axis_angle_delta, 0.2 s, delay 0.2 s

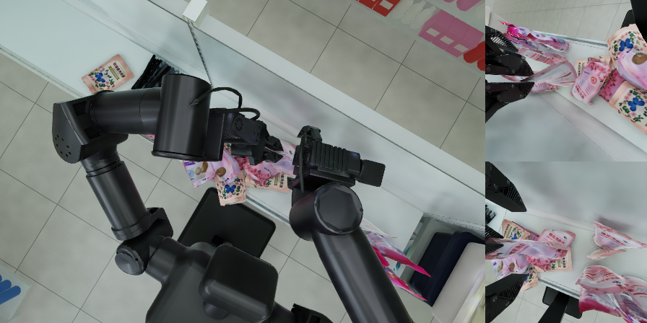R 391 7 289, 7 12 -99, -95 -29 -10, 103. L 376 56 303, 18 -53 -83, 93 36 -3, 10. Camera 265 93 989, 7 4 -100, 51 -86 0

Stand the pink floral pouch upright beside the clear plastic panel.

right position: 0.0 0.0 0.0; rotation: -0.93 -0.12 -0.35 0.1
left position: -0.4 -0.8 1.0; rotation: 0.44 -0.68 -0.59 6.6; gripper: 0.0
